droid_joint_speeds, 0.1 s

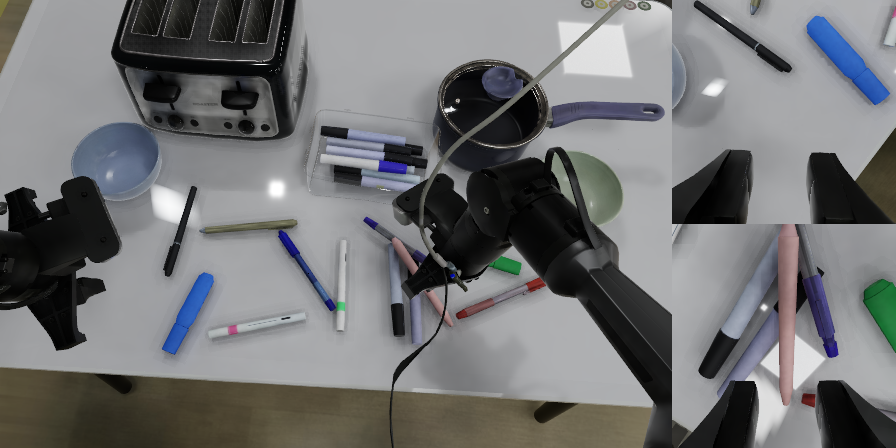R joints 22 102 -78 5 64 -13, 323 -144 94, 1 10 -100, 58 -81 -8, 27. L joints -3 80 -66 0 66 58, 284 265 184, 31 -3 -95, -87 -40 -27, 25. Camera 111 -14 692, 42 1 -91, 3 -100 0

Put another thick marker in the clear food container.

[0.33, -0.19, 0.29, -0.08, -0.07, 1.05, 0.69, 0.00, 0.00, 0.00, 0.00, 0.00, 0.00, 0.70]
